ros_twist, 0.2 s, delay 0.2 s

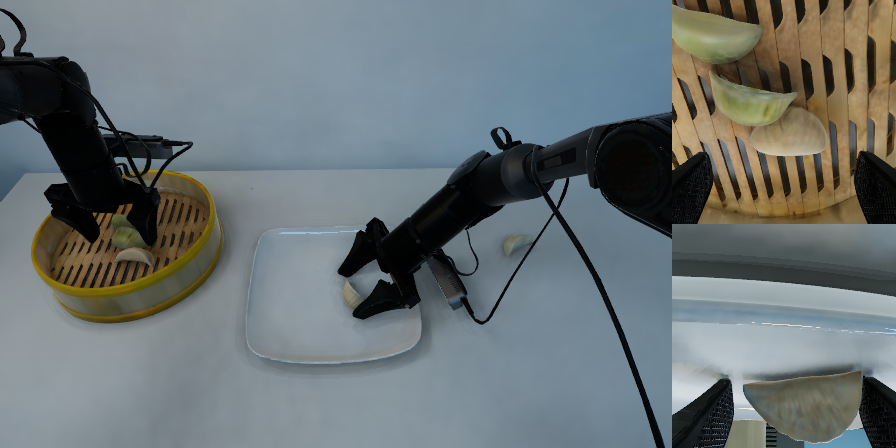R 343 -36 22, -16 69 -71, -97 -23 0, 69. L 407 294 82, -1 1 -100, -10 -99 -1, 78. Camera -27 -13 513, 72 0 -70, -1 -100 -2

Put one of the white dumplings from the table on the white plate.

right_twist: {linear: {x: -0.004, y: -0.001, z: 0.007}, angular: {x: 0.01, y: 0.02, z: 0.01}}
right_gripper: {position: 0.070}
left_twist: {linear: {x: 0.000, y: 0.000, z: 0.000}, angular: {x: 0.00, y: 0.00, z: 0.00}}
left_gripper: {position: 0.077}
